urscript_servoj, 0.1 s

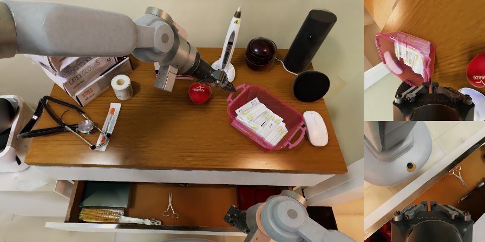R joints -77 47 -12 121 -65 5 -66, 211 -107 -196, 12 28 -95, 59 76 29, 6. L joints -38 -66 102 -85 40 -26 -12, 524 -109 79, 5 -73 -68, 56 59 -59, 6. Camera 113 38 627, 49 0 -87, 1 -100 1
servoj([-1.3466, 0.8158, -0.2036, 2.1114, -1.1376, 0.0905, -1.1488]) # right
rq_move(239) # right
servoj([-0.6579, -1.1456, 1.7730, -1.4815, 0.7017, -0.4462, -0.2132]) # left
rq_move(240) # left

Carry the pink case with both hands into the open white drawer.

servoj([-1.3234, 0.7905, -0.1664, 2.1567, -1.0854, 0.1008, -1.1930]) # right
rq_move(255) # right
servoj([-0.6820, -1.0942, 1.7765, -1.6073, 0.6383, -0.3599, -0.1047]) # left
rq_move(255) # left
